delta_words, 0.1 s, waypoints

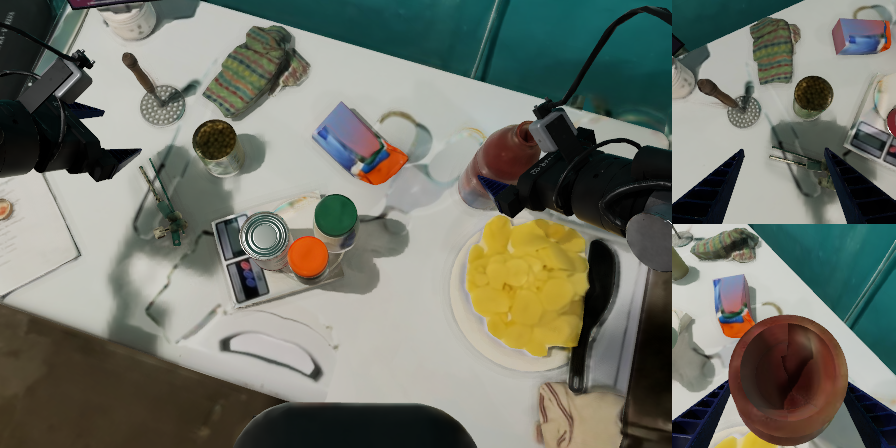R 257 748 278, -46 70 55, 77 0 64, 102. L -316 712 305, 43 79 44, 71 0 -71, 82. Camera 910, 0 97 23, 100 0 0

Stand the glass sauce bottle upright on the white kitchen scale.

R down 1 away 3 tipaway 0 open 1 L down 1 tipaway 0 close 1
